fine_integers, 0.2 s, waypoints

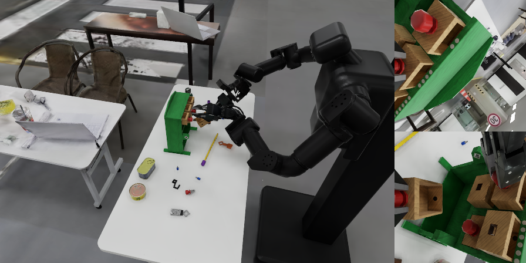R 511 -119 148, 63 43 -65, 56 -83 0, 20. L 583 -26 225, 95 -19 -24, 4 -70 71, 20. Camera 330 950 1042, 17 -70 -69, -97 -24 0
51114,-11907,14787,-25306,-7753,-11707,2001,58252,-2648,22488,19911,6474,14260,2002

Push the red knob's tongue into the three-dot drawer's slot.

51102,-11896,14791,-25314,-7759,-11715,756,58656,-2635,22493,19909,6469,14271,1778
